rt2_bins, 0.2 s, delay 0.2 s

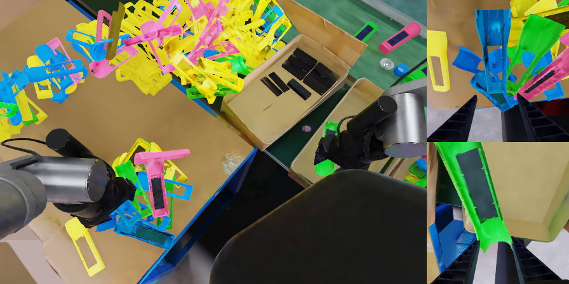R 162 -334 139, 7 8 -99, -89 -44 -10, 51. L 348 175 176, 0 0 -100, 19 -98 0, 64. Camera 153 28 878, 29 -18 -94, -53 -85 0

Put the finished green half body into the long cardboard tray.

0 123 125 104 128 128 128 229 128 128 128 128 128 128 99
